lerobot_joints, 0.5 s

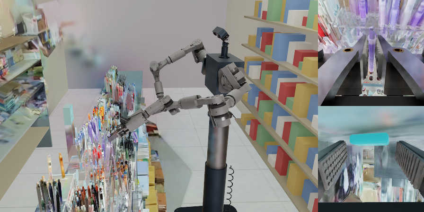R joints -23 93 -31 -70 19 90 -31, 581 -312 21, 87 -32 -37, 35 94 0, 60. L joints 32 27 -19 -108 -24 50 -89, 646 484 263, 82 0 -57, 1 -100 1, 8. Camera 556 1836 912, -10 -93 -34, -99 10 0
{"right_j1.pos": -22.6, "right_j2.pos": 93.5, "right_j3.pos": -30.7, "right_j4.pos": -70.4, "right_j5.pos": 18.9, "right_j6.pos": 89.9, "right_j7.pos": -31.4, "right_grip.pos": 74, "left_j1.pos": 31.9, "left_j2.pos": 26.6, "left_j3.pos": -19.4, "left_j4.pos": -108.2, "left_j5.pos": -24.0, "left_j6.pos": 49.9, "left_j7.pos": -88.6, "left_grip.pos": 10}

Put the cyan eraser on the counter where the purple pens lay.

{"right_j1.pos": -22.9, "right_j2.pos": 93.6, "right_j3.pos": -30.5, "right_j4.pos": -69.1, "right_j5.pos": 18.8, "right_j6.pos": 89.3, "right_j7.pos": -31.5, "right_grip.pos": 74, "left_j1.pos": 33.6, "left_j2.pos": 27.5, "left_j3.pos": -20.9, "left_j4.pos": -107.6, "left_j5.pos": -23.5, "left_j6.pos": 49.9, "left_j7.pos": -88.0, "left_grip.pos": 2}
